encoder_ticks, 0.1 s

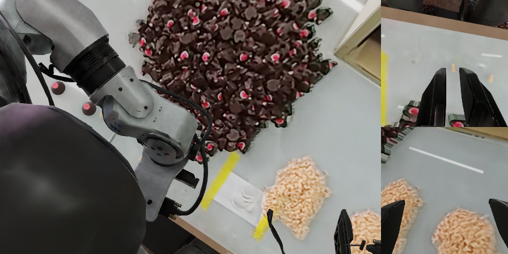R joints -7 -20 -40 -29 -15 52 81, 242 -265 86, 72 35 -59, 40 -91 -5, 82. L joints -84 37 -95 -27 4 20 -69, 128 10 13, -25 -5 -97, -21 98 1, 13. Camera 120 -48 693, 13 10 -99, 60 -80 0
1964,1816,1592,1713,1874,2640,2965,82,1092,2465,970,1742,2093,2276,1260,13

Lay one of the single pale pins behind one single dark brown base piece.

1964,1816,1592,1713,1874,2640,2965,82,1092,2465,970,1742,2093,2276,1260,0
